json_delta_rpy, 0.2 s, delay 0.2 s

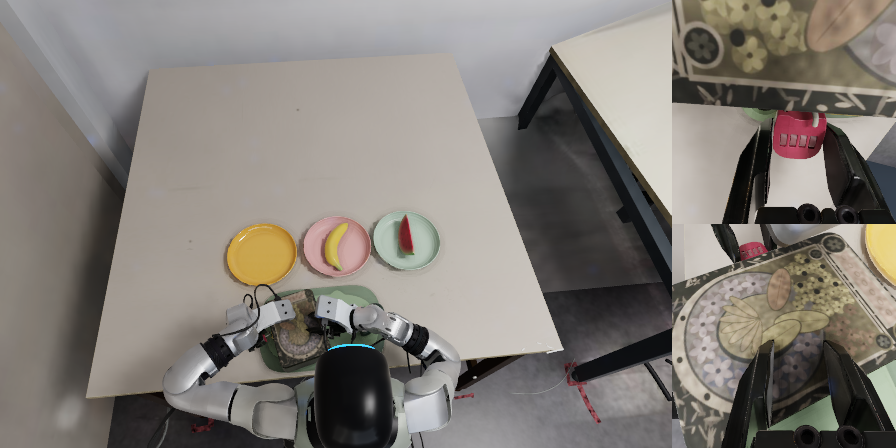R 222 76 84, 15 85 -51, 99 -16 2, 31. L 200 207 40, 0 -8 -100, -95 -31 2, 31. Camera -84 40 1076, 51 -3 -86, -4 -100 1

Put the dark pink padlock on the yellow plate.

{"right": {"position": {"x": 0.0, "y": 0.0, "z": -0.6}}, "left": {"position": {"x": 1.0, "y": 0.7, "z": 0.0}, "grip": 0.00}}
